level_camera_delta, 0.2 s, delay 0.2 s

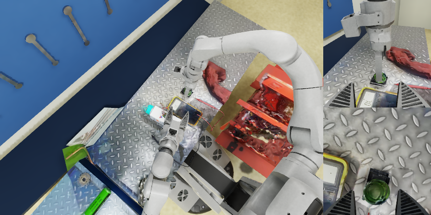R 148 1094 438, 1 100 1, 32 -1 95, 69. L 83 960 265, 27 50 82, 95 0 -32, 70. Camera 1164, 0 96 29, 100 0 0

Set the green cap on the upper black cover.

R500464500500500500501 L500500500500500500502
